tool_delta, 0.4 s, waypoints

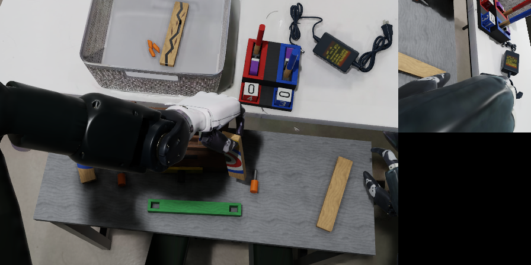R 337 827 253, -52 55 66, 13 -71 69, 43, tips -29 80 168, -31 143 177, -32 98 117, -51 101 113, -69 103 108. L 65 694 253, 38 90 -23, 39 7 92, 11, tips -12 103 166, -14 136 176, 0 104 118, 20 108 119, 38 109 119. Camera 875, 0 93 36, 100 0 0

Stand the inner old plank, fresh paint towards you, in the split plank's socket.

R481475466489476493508t500501500i500500500 L582507496480519469489t500500500r500500500
